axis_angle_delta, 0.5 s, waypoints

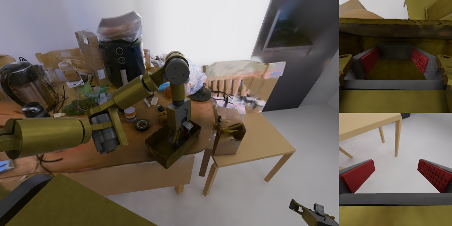R 553 -434 -235, 72 -4 -69, -2 -100 4, 83. L 471 152 25, -5 -13 -99, -95 31 1, 64. Base. Head 24 42. Camera 53 23 578, 68 30 -66, 41 -91 0

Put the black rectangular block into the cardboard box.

right position: 0.0 0.0 0.0
left position: 0.1 0.0 -0.2; gripper: 7.5
base: 0.0 0.0 0.0
head: -0.2 0.0
